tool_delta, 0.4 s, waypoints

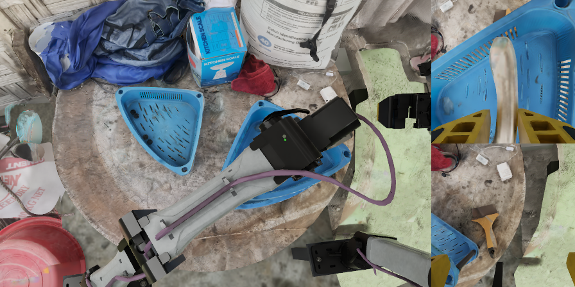R 424 530 265, -3 89 46, 100 0 8, 94. L 212 590 198, 36 88 31, 48 11 -87, 21. Camera 832, 6 94 33, 100 -7 0

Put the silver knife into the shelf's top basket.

R500500500 L503500497500503500479
